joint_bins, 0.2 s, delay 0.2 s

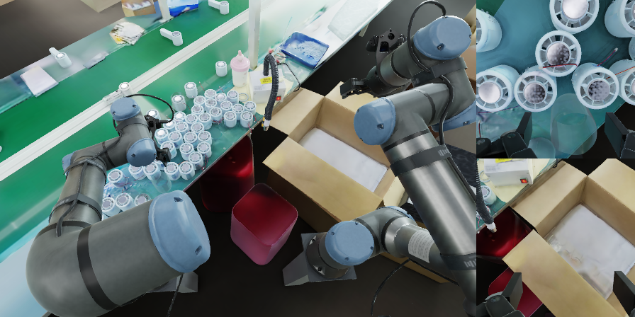R joints -73 -55 -112 -77 83 15, 375 -363 405, 45 0 -90, 0 -100 0, 87. L joints -68 -74 -136 -60 90 27, 347 306 113, -1 0 -100, -10 -100 0, 73. Camera -144 19 954, 51 -3 -86, -6 -100 0

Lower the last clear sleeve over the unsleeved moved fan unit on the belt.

128 128 128 128 128 128 254 128 129 126 129 128 129 212
